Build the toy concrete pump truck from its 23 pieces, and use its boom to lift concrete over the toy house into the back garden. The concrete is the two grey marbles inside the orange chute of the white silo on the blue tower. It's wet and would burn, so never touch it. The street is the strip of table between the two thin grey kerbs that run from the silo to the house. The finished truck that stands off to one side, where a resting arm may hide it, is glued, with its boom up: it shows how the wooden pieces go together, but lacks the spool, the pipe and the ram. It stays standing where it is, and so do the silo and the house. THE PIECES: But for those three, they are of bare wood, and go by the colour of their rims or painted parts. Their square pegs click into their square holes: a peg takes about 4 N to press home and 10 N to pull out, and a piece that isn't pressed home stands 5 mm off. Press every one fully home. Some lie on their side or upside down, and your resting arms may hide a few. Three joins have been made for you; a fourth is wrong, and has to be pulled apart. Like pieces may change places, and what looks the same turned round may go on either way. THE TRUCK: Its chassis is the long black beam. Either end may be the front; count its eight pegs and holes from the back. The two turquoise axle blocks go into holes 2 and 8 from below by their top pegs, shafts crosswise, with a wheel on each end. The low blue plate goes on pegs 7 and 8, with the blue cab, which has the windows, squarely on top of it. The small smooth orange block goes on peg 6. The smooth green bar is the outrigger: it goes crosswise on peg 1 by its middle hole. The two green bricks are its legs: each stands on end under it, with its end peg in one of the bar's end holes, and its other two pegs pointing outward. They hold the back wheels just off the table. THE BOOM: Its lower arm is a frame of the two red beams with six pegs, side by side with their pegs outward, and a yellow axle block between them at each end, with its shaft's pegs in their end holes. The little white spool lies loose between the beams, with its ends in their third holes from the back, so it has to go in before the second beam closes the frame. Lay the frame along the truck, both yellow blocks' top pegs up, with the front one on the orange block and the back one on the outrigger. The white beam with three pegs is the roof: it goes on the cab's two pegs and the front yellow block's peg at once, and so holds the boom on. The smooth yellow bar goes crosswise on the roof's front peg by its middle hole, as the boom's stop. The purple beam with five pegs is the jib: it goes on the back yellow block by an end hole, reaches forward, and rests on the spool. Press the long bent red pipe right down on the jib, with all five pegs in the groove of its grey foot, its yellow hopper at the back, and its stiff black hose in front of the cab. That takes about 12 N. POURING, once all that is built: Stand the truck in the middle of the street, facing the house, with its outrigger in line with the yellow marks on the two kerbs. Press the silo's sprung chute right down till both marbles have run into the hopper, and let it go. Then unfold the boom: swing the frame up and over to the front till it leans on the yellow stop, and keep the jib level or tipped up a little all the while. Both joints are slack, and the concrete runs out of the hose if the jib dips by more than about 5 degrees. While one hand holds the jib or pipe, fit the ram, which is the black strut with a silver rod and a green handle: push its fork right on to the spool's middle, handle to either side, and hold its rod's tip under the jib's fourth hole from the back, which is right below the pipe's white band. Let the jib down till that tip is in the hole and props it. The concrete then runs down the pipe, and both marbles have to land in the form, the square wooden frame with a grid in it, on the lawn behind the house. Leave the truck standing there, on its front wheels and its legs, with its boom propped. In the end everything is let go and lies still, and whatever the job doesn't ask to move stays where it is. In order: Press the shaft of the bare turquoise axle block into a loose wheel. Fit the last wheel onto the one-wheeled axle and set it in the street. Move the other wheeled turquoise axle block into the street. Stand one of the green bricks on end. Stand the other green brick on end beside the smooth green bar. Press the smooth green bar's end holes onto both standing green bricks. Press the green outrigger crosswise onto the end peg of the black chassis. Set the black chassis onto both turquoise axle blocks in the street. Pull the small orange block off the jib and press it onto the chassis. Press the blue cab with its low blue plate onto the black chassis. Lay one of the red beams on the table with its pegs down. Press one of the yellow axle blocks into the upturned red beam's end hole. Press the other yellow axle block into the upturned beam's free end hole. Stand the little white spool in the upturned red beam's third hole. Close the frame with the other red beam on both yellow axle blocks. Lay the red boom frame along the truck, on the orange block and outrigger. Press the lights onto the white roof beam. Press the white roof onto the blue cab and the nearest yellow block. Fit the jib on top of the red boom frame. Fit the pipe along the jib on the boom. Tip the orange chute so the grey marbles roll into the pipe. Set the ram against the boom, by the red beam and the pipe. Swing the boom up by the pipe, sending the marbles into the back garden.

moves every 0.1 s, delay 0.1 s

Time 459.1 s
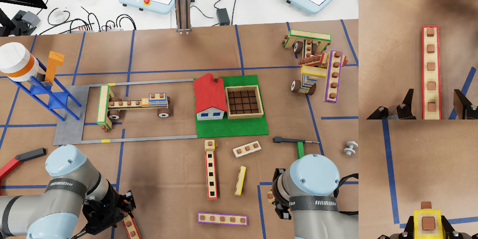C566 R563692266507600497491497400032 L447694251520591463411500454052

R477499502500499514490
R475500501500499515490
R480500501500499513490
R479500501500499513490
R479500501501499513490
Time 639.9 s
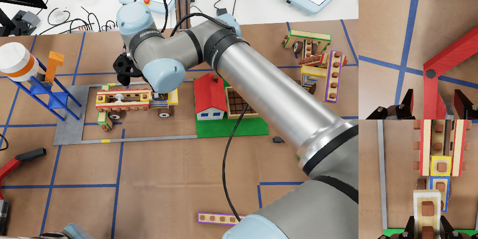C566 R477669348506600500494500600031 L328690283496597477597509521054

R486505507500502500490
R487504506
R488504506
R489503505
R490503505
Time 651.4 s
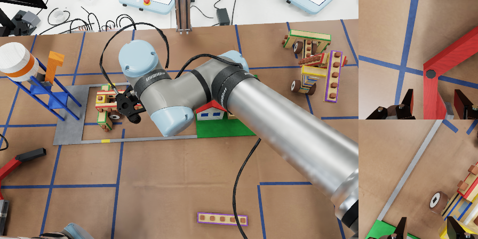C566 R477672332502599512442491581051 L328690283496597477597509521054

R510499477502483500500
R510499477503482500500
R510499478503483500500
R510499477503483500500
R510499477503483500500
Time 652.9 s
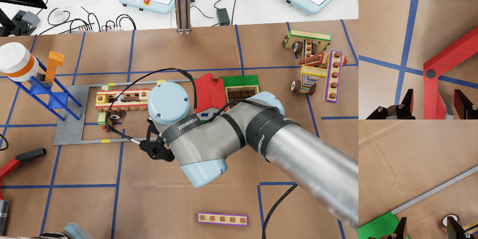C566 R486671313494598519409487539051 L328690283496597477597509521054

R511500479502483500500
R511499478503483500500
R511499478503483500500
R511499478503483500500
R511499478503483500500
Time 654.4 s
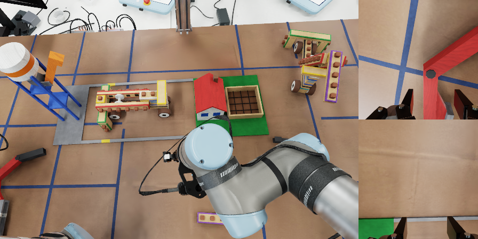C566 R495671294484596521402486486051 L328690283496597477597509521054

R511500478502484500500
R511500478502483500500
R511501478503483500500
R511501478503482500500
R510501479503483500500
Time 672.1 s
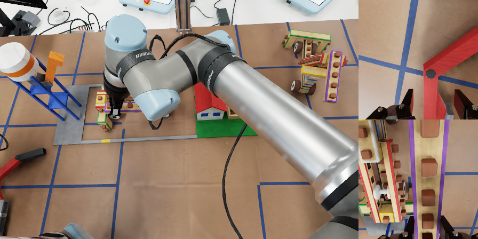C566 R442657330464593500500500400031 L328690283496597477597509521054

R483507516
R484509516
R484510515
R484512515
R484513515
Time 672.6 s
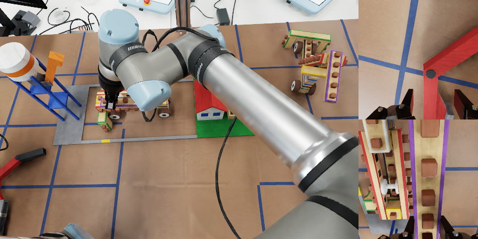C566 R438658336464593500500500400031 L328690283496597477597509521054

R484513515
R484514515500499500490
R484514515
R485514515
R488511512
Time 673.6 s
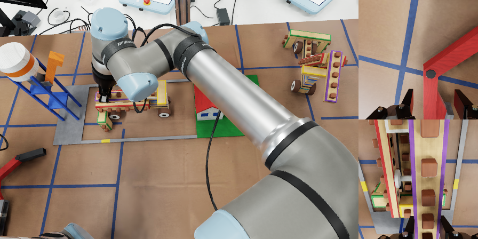C566 R430665345464593500501500400031 L328690283496597477597509521054

R490510509
R491509508
R492509507
R492508507
R493507506
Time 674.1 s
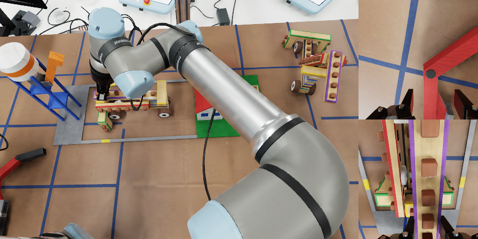C566 R427667347464593500501500400031 L328690283496597477597509521054

R494507505
R494506505
R495506504
R495506504
R496505503
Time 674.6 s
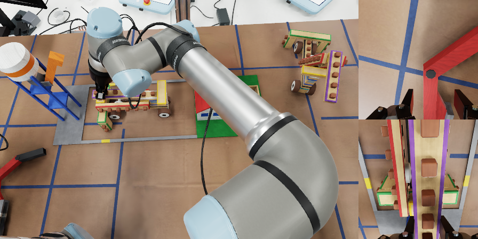C566 R425668349464593500501500400031 L328690283496597477597509521054

R497505503
R497505502500499500490
R497505502
R497505502
R497504502
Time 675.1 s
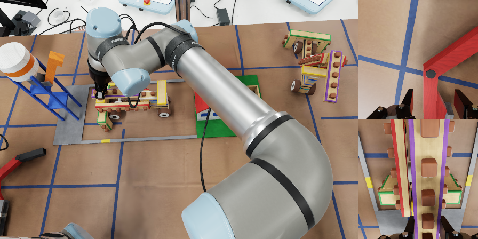C566 R425669350464593500502500400031 L328690283496597477597509521054

R497504502
R497504502
R497504502
R497504502
R496504502
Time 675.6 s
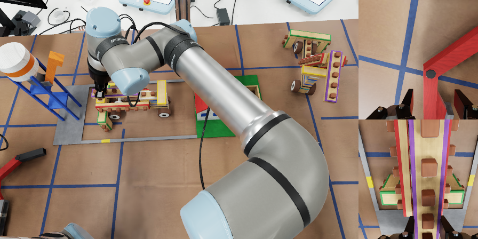C566 R424670351464593500502500400031 L328690283496597477597509521054

R496504501
R497504501
R498504500
R498503500
R499503500
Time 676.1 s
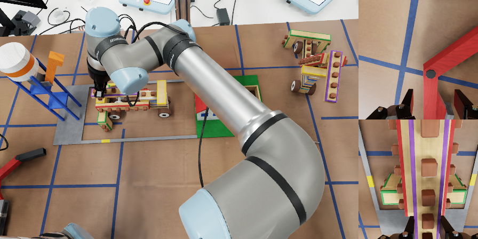C566 R423670352464593500502500400031 L328690283496597477597509521054

R499502499
hold
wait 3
R501501500
R501503500
R501505500
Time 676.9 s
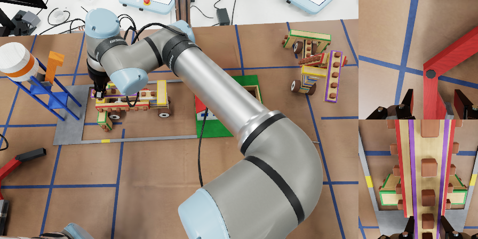C566 R423671352464593499502500400031 L328690283496597477597509521054

R501506500500501501490
R501506500
R501506501
R501505501
R501503502
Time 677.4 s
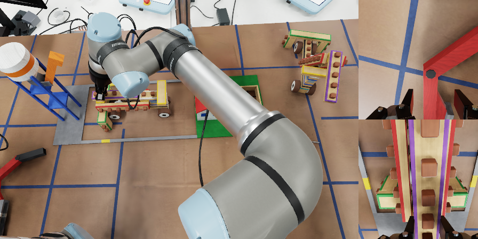C566 R423674351463593499502500400031 L328690283496597477597509521054

R502503502
R502503502
R502503502
R502503502
R502504501
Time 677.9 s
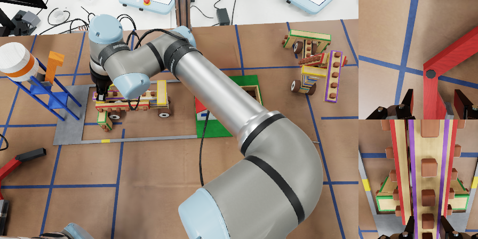C566 R423675351463593499502500400031 L328690283496597477597509521054

R502504501
R502504501
R501503501
R502504501
R502505501
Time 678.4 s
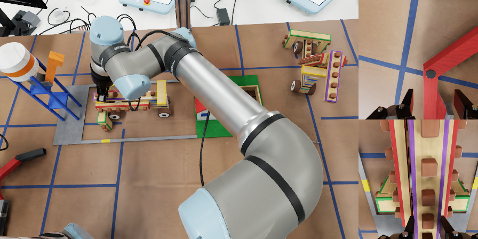C566 R423676351463593500502500400031 L328690283496597477597509521054

R502505501
R500500500
hold
hold
hold
hold
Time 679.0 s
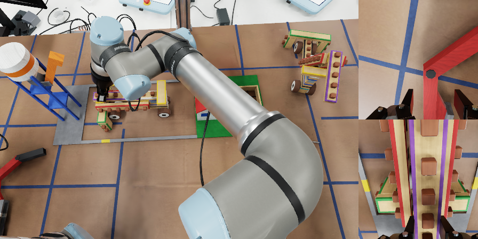C566 R423676351463593500501500400031 L328690283496597477597509521054

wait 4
R500499500
R500498500
R500497501
R500495501
R501496502500500499490
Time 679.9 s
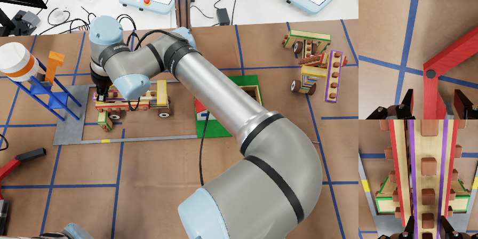C566 R423675351463593500501500400031 L328690283496597477597509521054

R501497502500500498490
R502498502
R502499502500500497490
hold
hold
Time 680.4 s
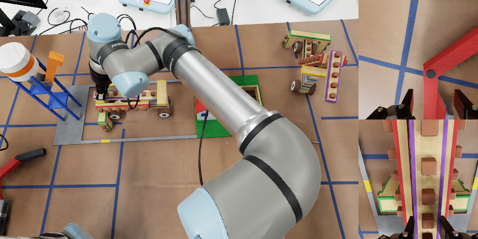C566 R423674352465594500501500400031 L328690283496597477597509521054

hold
hold
hold
hold
hold
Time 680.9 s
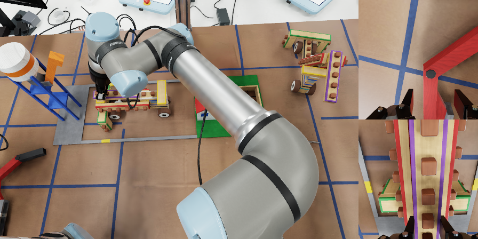C566 R424674352466594500501500400031 L328690283496597477597509521054

R499501500
hold
R499502500
R499502500
R499502500
R499503500
R500504500
R500504499
R500504499
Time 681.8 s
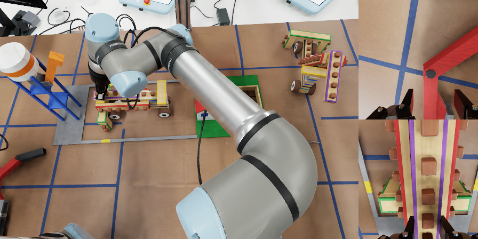C566 R423675352466594500501500400031 L328690283496597477597509521054

R500504499
R500503499
R501502500
R501502500
R501502499
R501502499
R501502499
R501502499
R501502499
R501502499
R502502499
R502501499
R502501499
R502501499
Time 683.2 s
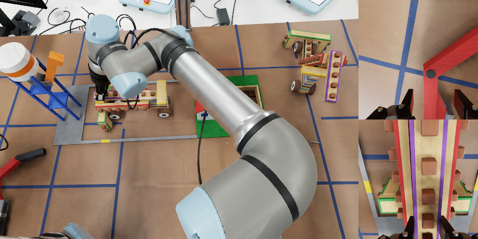C566 R423676352466594500501500400031 L328690283496597477597509521054

R502499500
R502500500
hold
R501500500
hold
hold
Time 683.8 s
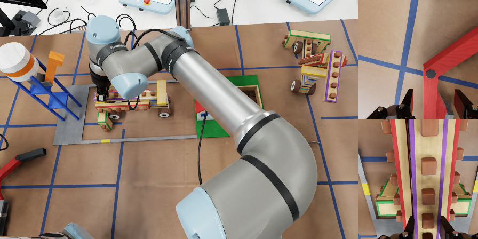C566 R423676352466594499501500400031 L328690283496597477597509521054

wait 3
R500500501
R500501500
R500502500
R500503500
R500504500
R500504500
R500504500
R500505500
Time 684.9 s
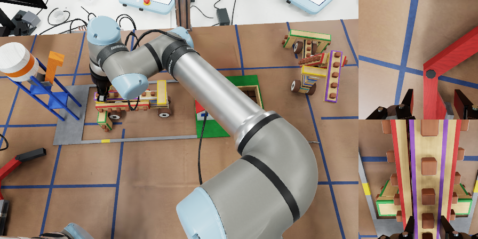C566 R423677352466594500501500400031 L328690283496597477597509521054

R500506500
R500505500
R500506500
R500506500
R500506500
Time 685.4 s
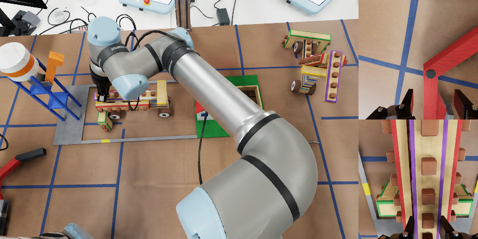C566 R423677352466594500501500400031 L328690283496597477597509521054

R500505500
R500504499
R500503499
R500502499
hold
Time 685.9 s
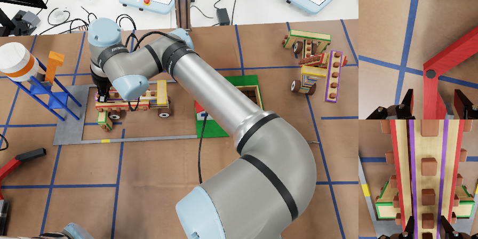C566 R423678352466594500501500400031 L328690283496597477597509521054

hold
R500501499500500500516
R500501499500500500516
R500501499500500500516
R500501499500500500516
R500500499500500500513
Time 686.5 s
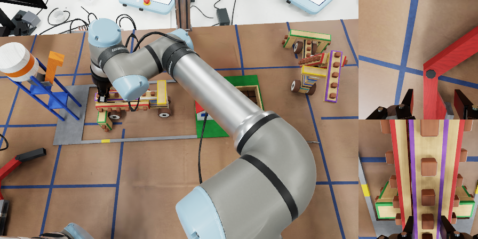C566 R423679352466594500501500400040 L328690283496597477597509521054

hold
R500498500
R500498500
R500498500
R500497500
R500497501
R500498500
R500499500
R500500500
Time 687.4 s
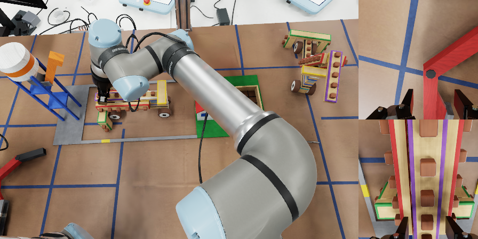C566 R423679352466594500501500400047 L328690283496597477597509521054

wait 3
R501496500 L500503499
R502492501 L499506498
R504487501 L499509497
R505483501 L499512496
R506482501 L499513496
R506483501 L499513496
R506484501 L499512496
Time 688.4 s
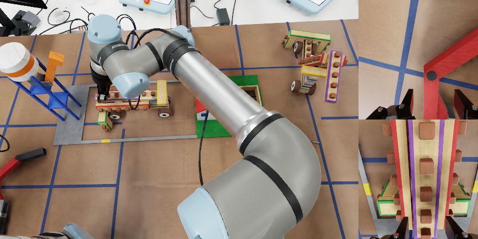C566 R425675352466594500501500400047 L328692283496597477597509521054

R505487501 L499509497
R504489501 L499509497
R503491501 L500510497
R503492501 L500510497
R502493501 L500510497
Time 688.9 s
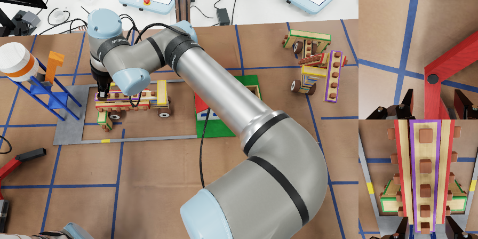C566 R426672352466594500501500400047 L327695282496597477597509521054

R502493501 L499510497
R502494500 L499509497
R502494500 L499508497
R501496500 L500507497
R501497500 L500507498
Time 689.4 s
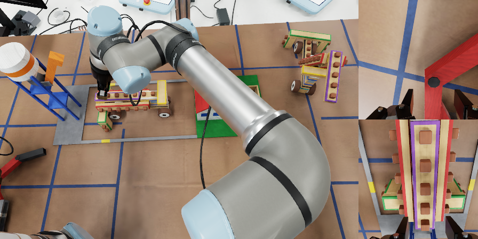C566 R426670352466594500501500400047 L327698281496597477597509521054

L500507498
L500506498
L500506498
L500505498
L500505498
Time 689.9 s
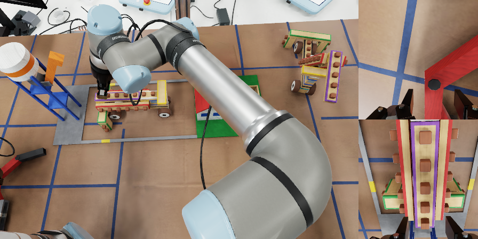C566 R427669352466594500501500400047 L327699281496597477597509521054

L500505498
L500505498
L500505498
L500505498
L500505498
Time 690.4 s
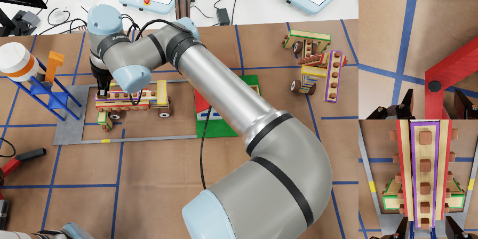C566 R427669352466594500501500400047 L327701281496597477597509521054

L500505498
L500505498
L500504499
L500503499
hold
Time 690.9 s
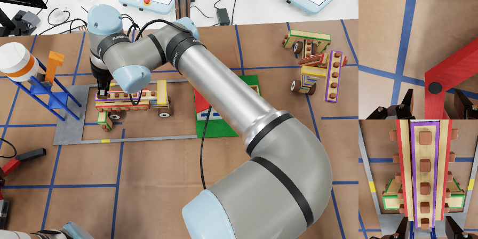C566 R427669352466594500501500400047 L327702280496597477597509521054

hold
hold
L500501499500500500460
L500500499500500500460
L500500499500500500460
hold
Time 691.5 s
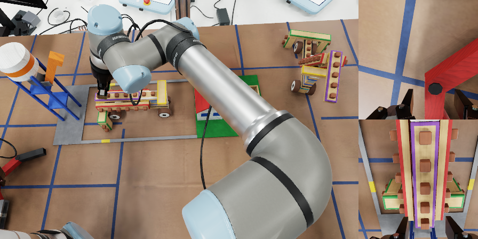C566 R427669352466594500501500400047 L327702280496597477597509521047

L500500500500500500460
L500499500500500500474
L500499501500500500476
L500499501500500500476
L500499500500500500476
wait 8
R502495502499500500500 L500496500
R504490503497501501500 L500490500
R512473506494502503500 L505481502501501501490
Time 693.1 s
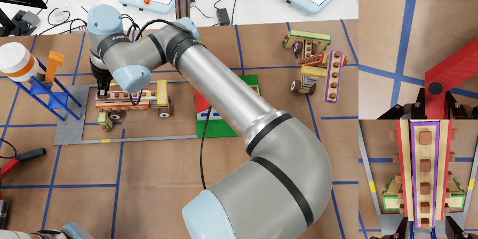C566 R427669352466594500501500400047 L327702280496597477597509521024

R518458509491503506500 L509473504502503502490
R519457509491503506500 L514475505502504503490
R517457509492503506500 L516479506503505504490
R514464507493502505500 L519486505503506504490
R512469506494502504500 L519490505503506504490
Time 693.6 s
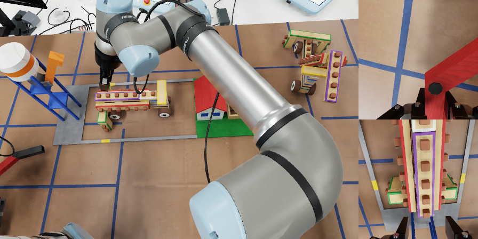C566 R431659354461592493499492400047 L329695281493598479598511518024

R511472505495502503500 L519492506503506504490
R510473505495502503500 L519493506503506504490
R510474505495502503500 L519494506503506504490
R508478504496501503500 L516495504502505503490
R508478504496501503500 L517496505502505503490
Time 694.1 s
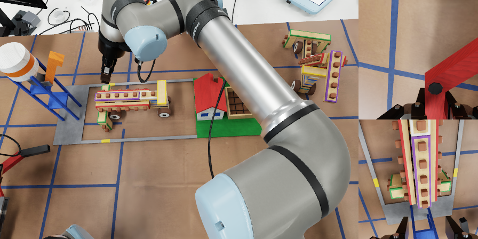C566 R434652356458590489497486401047 L335692283488598483598514513024

R508479504496501503500 L518495505503506504490
R509478503496501503500 L520495506503507504490
R510477503495501503500 L522495507504507505490
R510477503495502503500 L523495507504507505490
R510476504495502503500 L523495507504507505490
